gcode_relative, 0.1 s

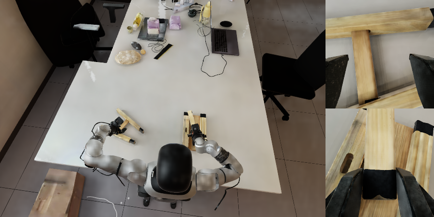R 305 -125 106, 78 8 -62, 26 -94 20, 26. L 298 292 83, 59 -36 -72, -61 -79 -11, 51. Camera -146 40 1057, 52 3 -86, 9 -100 3

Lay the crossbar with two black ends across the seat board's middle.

T1 G91 G1 X-1.6 Y-2.4 Z-2.1 A1.9 B1.5 C-3.1 S0.0
T2 G91 G1 X-0.7 Y8.2 Z-2.1 A-0.7 B2.2 C2.5 S52.1
